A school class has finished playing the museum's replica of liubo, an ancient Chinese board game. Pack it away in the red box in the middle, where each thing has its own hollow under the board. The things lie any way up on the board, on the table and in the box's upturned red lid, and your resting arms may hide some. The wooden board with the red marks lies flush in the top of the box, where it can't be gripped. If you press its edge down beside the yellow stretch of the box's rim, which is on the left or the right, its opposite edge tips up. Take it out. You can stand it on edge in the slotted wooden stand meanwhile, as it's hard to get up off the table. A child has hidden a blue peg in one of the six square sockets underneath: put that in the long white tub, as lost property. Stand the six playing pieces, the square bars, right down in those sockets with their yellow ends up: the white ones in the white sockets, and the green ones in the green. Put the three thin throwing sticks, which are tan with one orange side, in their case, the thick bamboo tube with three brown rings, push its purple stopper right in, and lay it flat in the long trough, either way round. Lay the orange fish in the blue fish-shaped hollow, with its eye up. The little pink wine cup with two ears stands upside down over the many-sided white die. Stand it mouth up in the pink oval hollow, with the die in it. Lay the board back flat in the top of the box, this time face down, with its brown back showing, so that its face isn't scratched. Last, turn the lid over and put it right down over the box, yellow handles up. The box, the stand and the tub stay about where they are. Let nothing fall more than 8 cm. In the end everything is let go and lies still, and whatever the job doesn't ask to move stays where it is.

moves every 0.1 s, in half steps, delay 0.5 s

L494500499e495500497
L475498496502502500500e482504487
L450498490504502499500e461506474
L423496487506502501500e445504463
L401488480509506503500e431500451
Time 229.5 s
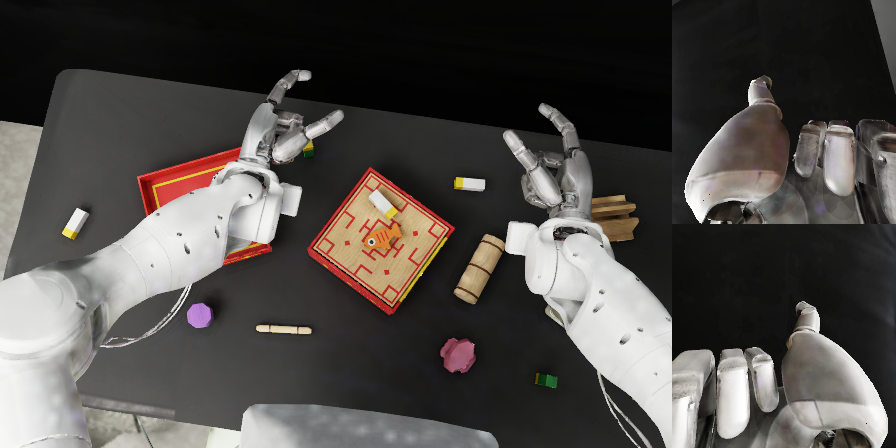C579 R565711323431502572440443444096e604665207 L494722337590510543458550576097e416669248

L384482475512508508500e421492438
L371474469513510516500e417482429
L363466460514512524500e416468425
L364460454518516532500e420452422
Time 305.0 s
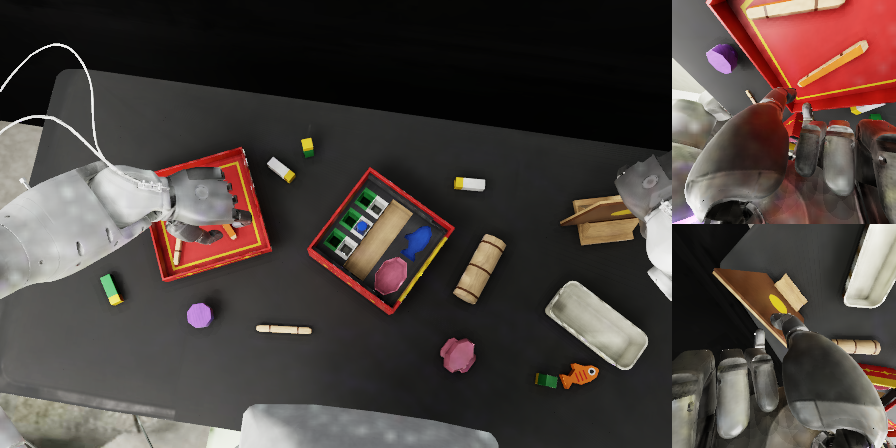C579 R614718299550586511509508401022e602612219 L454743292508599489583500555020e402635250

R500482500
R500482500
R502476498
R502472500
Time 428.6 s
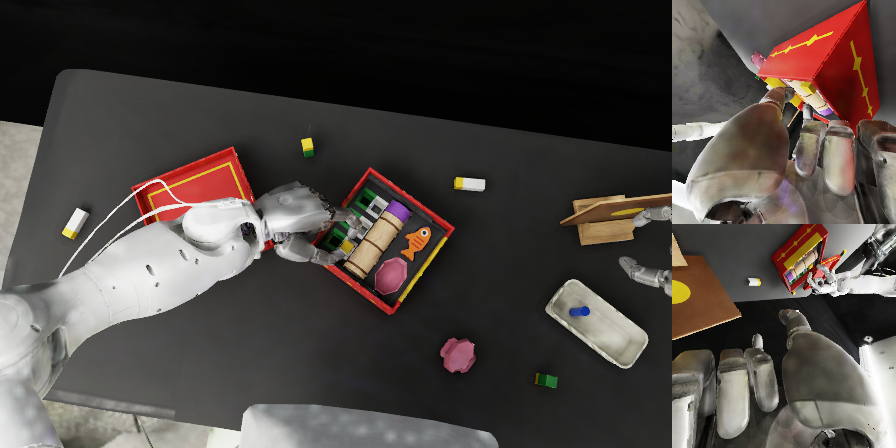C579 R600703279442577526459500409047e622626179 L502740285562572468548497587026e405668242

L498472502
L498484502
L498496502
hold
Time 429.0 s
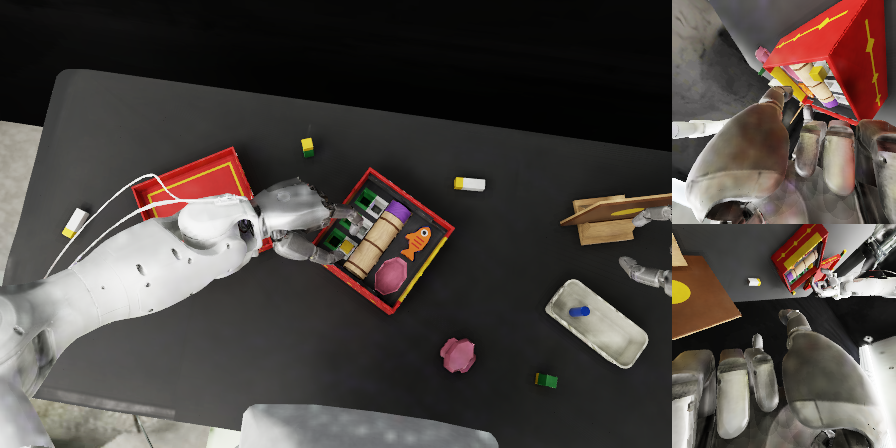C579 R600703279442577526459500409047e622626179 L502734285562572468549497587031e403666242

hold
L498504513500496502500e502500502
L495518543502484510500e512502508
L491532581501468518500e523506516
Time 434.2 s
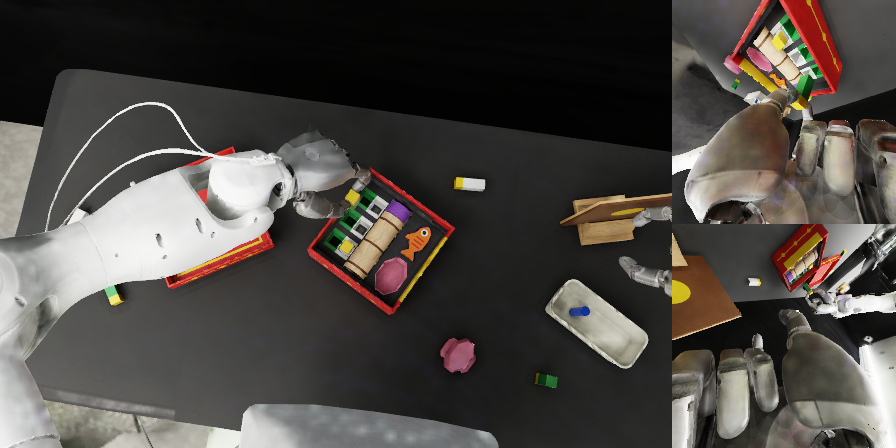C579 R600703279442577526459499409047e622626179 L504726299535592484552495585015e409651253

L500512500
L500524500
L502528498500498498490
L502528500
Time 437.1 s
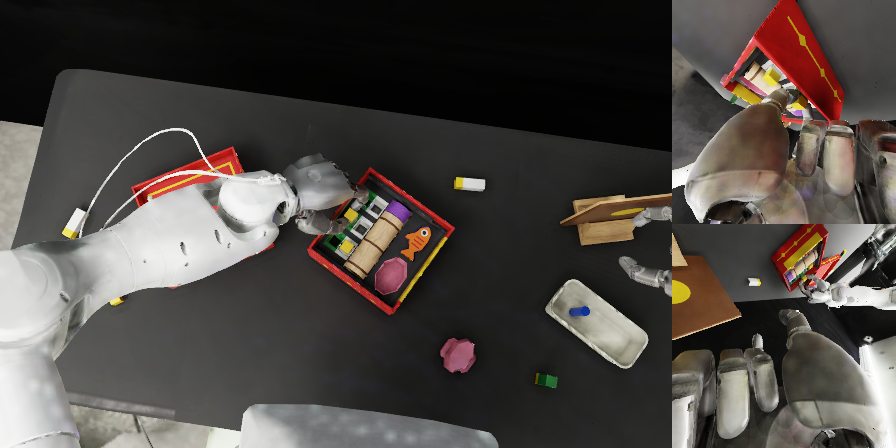C579 R600703279442577526459499409047e622626179 L504744297535592483552496585015e415658253

L500506500
L502506498
hold
hold
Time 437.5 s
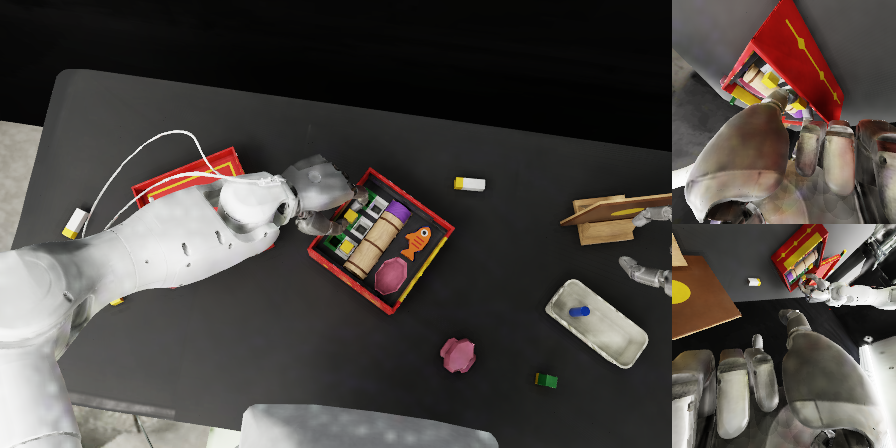C579 R600703279442577526459499409047e622626179 L504745297535592483552496585015e415659253

hold
hold
L500500500500500500516
L500500500500500500516
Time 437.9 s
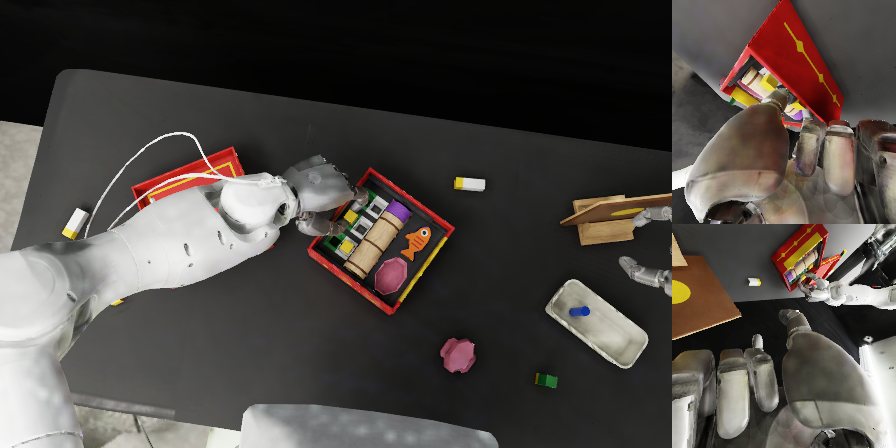C579 R600703279442577526459499409047e622626179 L504746297535592483553496585015e416660253

L500500500500500500513
hold
hold
hold
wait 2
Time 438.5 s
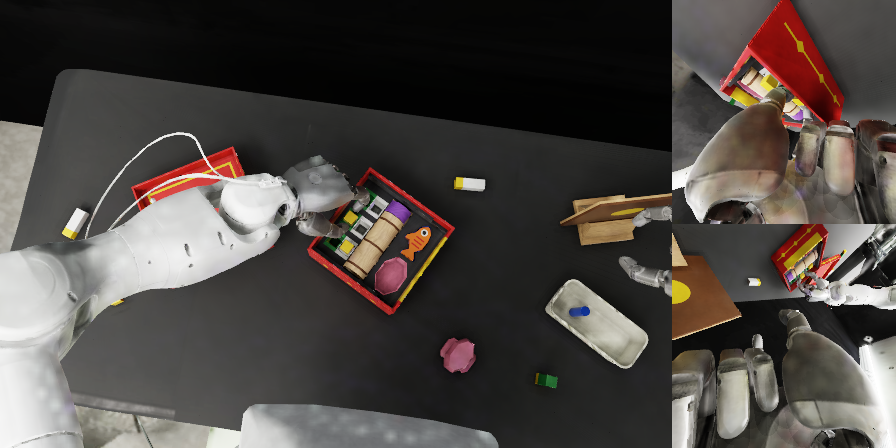C579 R600703279442577526459499409047e622626179 L504746297535592483553496585025e416660253

hold
L500488500
L500476500
L498472502
L498476502
L498474502500500500507
L500472502500500500507
L500476502
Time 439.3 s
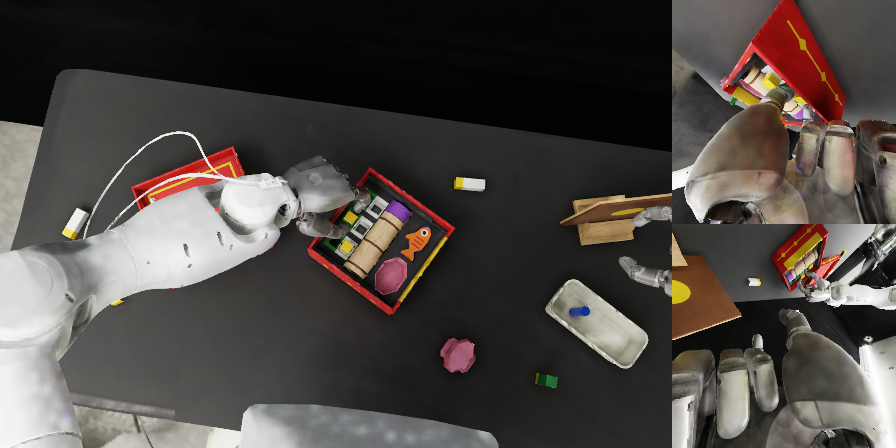C579 R600703279442577526459499409047e622626179 L504745297535592483553496585025e415659253

L498488502
hold
hold
hold
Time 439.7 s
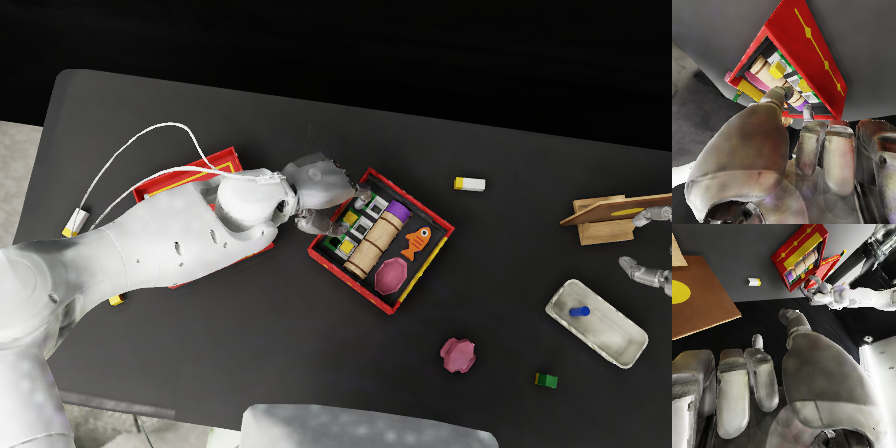C579 R600703279442577526459499409047e622626179 L504739297534592483553496585030e413656253

hold
L490502504500496500500e496498499
L463506519500486502500e485488494
L421510538499470504500e470474491
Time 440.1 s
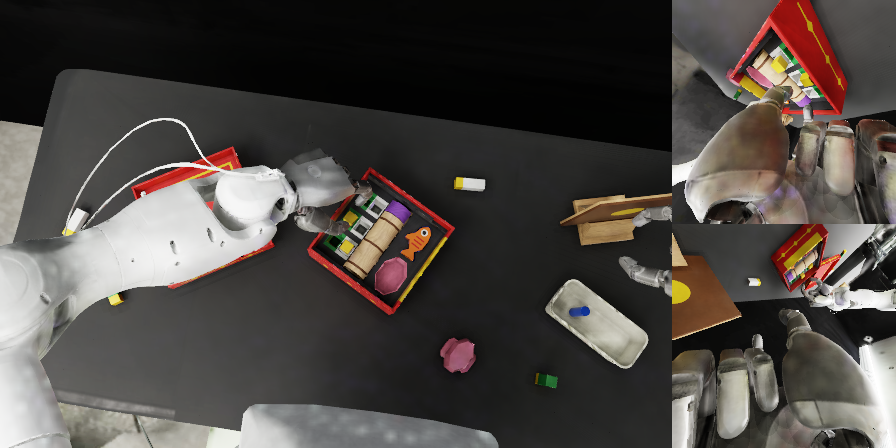C579 R600703279442577526459499409047e622626179 L504737297534592483553496585031e412655253

L379512553499456504500e459464485
L342512561501444506500e447456477
L308512561501432508500e442454467
L281510549499422506500e438454458
L261510528499414506500e439458450
L252510500499410506500e442464443
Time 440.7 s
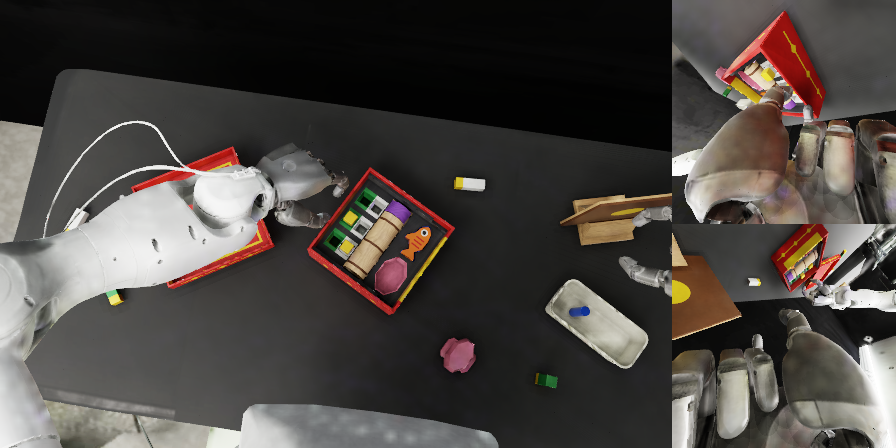C579 R600703279442577526459499409047e622626179 L492739302535593488539497592031e407651251

L260512470499412504500e445472438
L280514444497414505500e453482439
L313518424496422503500e462488444
L352518420496436503500e470494452
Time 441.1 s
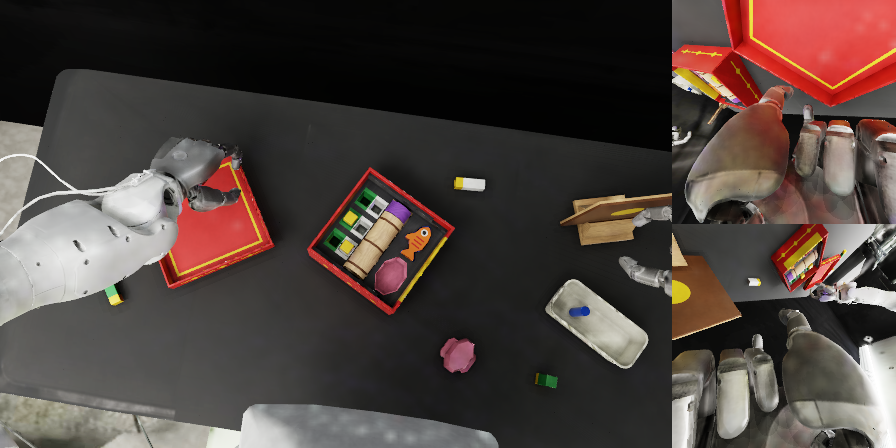C579 R600703279442577526459499409047e622626179 L450742313532595505486499599031e396642244

L395516431496452503500e479498463
L442510457498470500500e488500478
L479504485500488500500e494500491
hold
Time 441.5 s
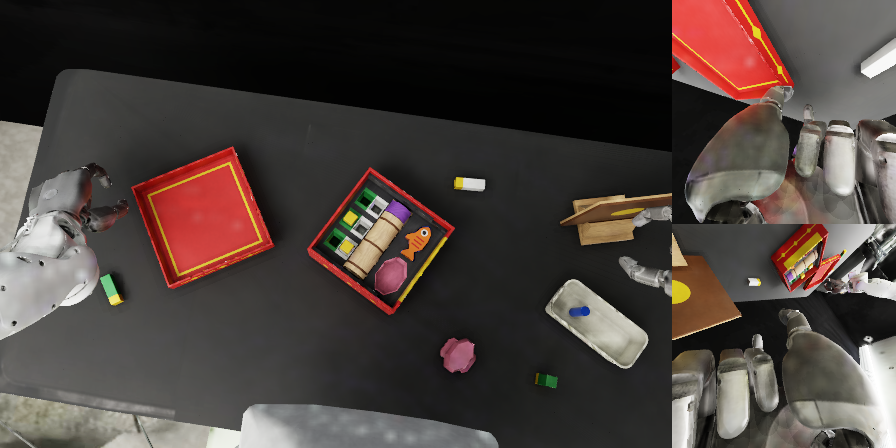C579 R600703279442577526459499409047e622626179 L401745305520596521429499571031e385637232

hold
hold
hold
L500512500
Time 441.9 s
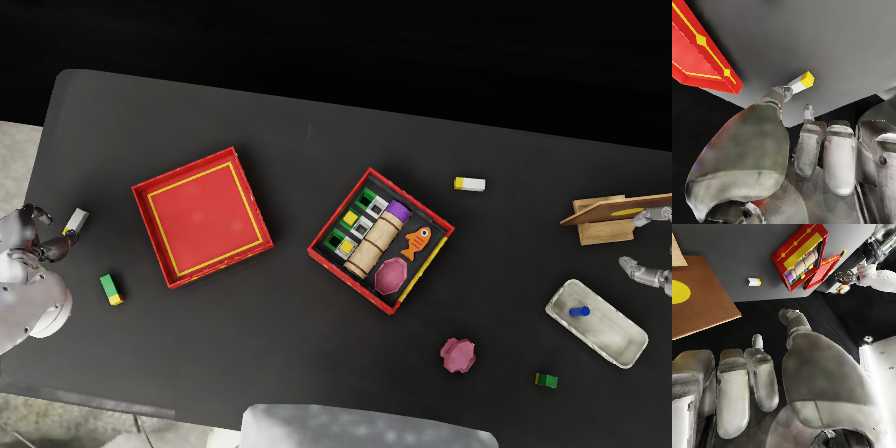C579 R600703279442577526459499409047e622626179 L382748293512596523411500546031e381636225

L500524502
L500530500
L500530500
L502522500
L502522500
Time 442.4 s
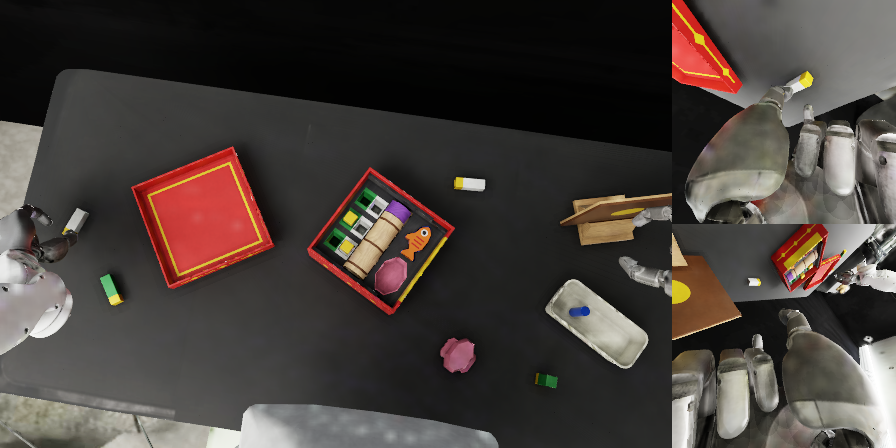C579 R600703279442577526459499409047e622626179 L382749293512596524411499546031e381637226

L500526500
L502520498
L502512500
L502508502
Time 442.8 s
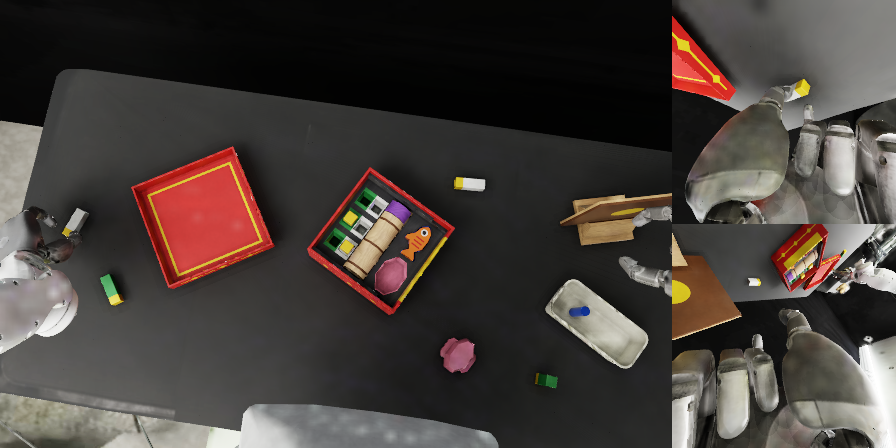C579 R600703279442577526459499409047e622626179 L381754293512596524411499545031e384640230

L502504500500500500467
L502500500500500500467
L500500500500500500487
L500500500500500500487
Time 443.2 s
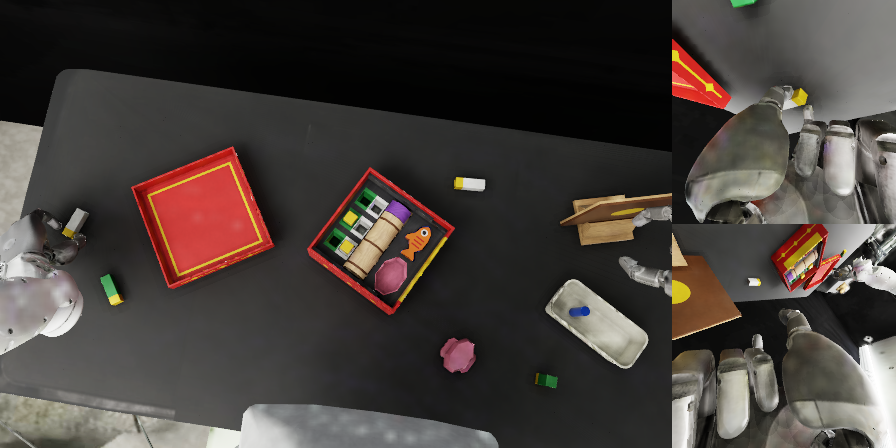C579 R600703279442577526459499409047e622626179 L381758293511596524411499546031e385642232

L500500500500500500487
L500488500
L502476500
L500472502
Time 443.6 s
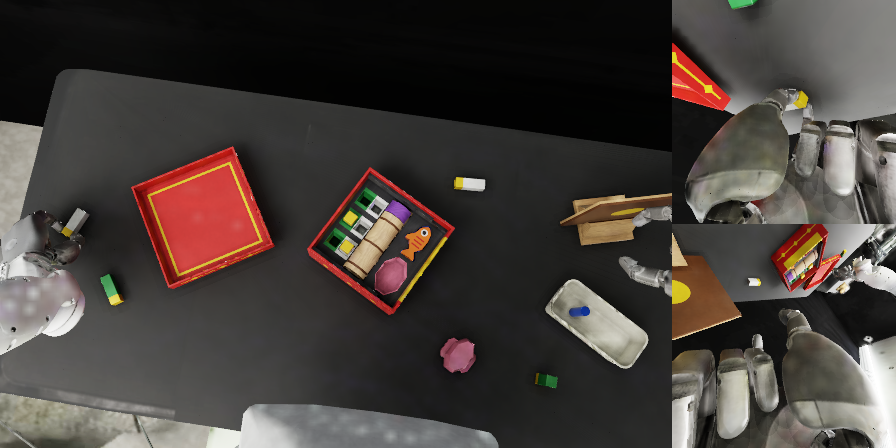C579 R600703279442577526459499409047e622626179 L381759293511596524411499545015e386643232

L500472502
L500470502
L500470502
L500476502
L500476500
L500474500
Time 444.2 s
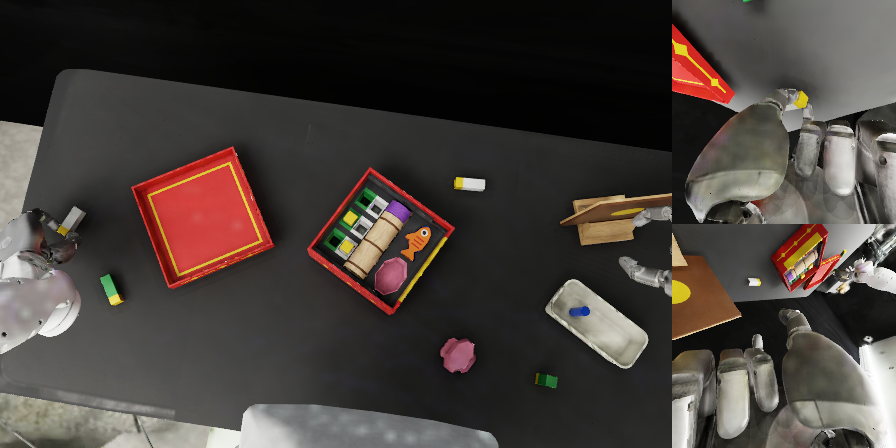C579 R600703279442577526459499409047e622626179 L382754293511597524411499546015e384640230

L500472502
L500470502
L500470502e496478490
L501470504e502470502
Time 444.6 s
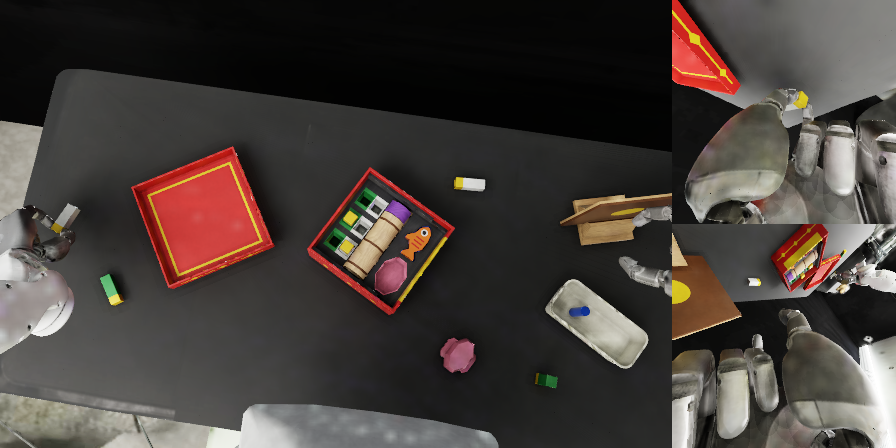C579 R600703279442577526459499409047e622626179 L381749293511597524411499546015e381637226

L501470508
L501474504
L501472504e513460518
L503470504e519452527
